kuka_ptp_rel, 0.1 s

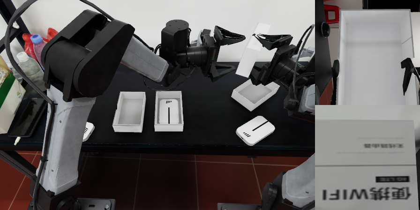R joints -22 94 30 63 -55 90, 394 -241 182, 84 55 -1, -2 1 -100, 86. L joints -35 125 74 49 48 -90, 389 -191 176, 13 -99 -1, 1 -1 100, 97. Camera -94 -8 519, 65 6 -76, 4 -100 -4

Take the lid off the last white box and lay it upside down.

R: PTP_REL {A1 -0.08, A2 -0.01, A3 -0.01, A4 0.00, A5 -0.08, A6 0.00}
R: GRIP(79.7)
L: GRIP(98.2)
